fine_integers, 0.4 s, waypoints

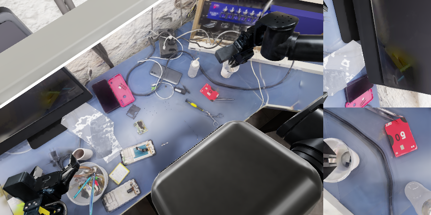R 315 -474 102, -1 -2 -100, 98 -17 -1, 7. L 360 318 222, 79 -24 -57, -28 -96 2, 107. Camera 162 33 853, 22 -15 -96, -58 -82 0
31507,-47417,10227,24013,20127,-289,728,36030,31769,22174,26296,-3618,13729,10660

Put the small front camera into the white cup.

31635,-47165,7827,24137,20112,-43,0,36029,31769,22174,26296,-3617,13729,10660
